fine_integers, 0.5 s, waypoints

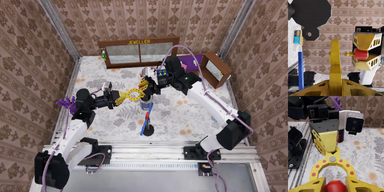R 235 24 327, -5 93 -37, 100 5 0, 18. L 220 114 276, 28 -96 -1, 4 0 100, 10. Camera -172 -22 947, 50 4 -86, 2 -100 -4
23498,2413,32652,-14372,-15122,-9780,1825,21954,11375,27630,15604,2610,1922,995

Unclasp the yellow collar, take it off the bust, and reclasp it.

23624,2400,31908,-14791,-15231,-9736,0,21954,11375,27621,15605,2612,1921,0
